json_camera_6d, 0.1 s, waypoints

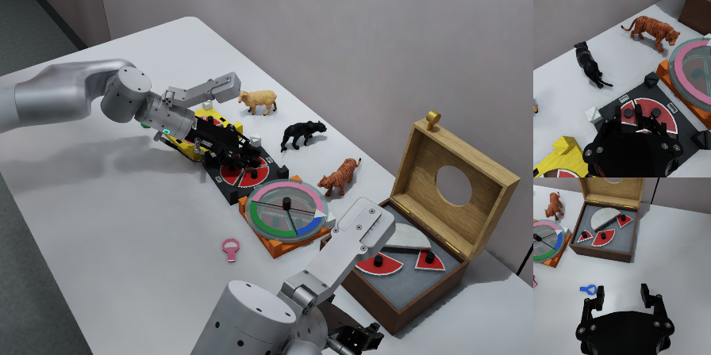R 94 162 638, 46 13 88, 76 45 -46, 56. L -26 -40 1024, 84 38 40, 1 72 -69, 20. Camera 717, 0 -71 -70
{"right": {"position": [0.094, 0.162, 0.638], "rotation": [0.458, -0.882, -0.112, 0.762, 0.455, -0.461], "gripper": 0.056}, "left": {"position": [-0.026, -0.040, 1.024], "rotation": [0.550, -0.582, -0.599, 0.007, 0.720, -0.693], "gripper": 0.020}}

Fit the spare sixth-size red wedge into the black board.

{"right": {"position": [0.094, 0.163, 0.638], "rotation": [0.464, -0.878, -0.113, 0.763, 0.462, -0.452], "gripper": 0.057}, "left": {"position": [-0.025, -0.045, 1.019], "rotation": [0.545, -0.581, -0.605, 0.008, 0.725, -0.689], "gripper": 0.023}}
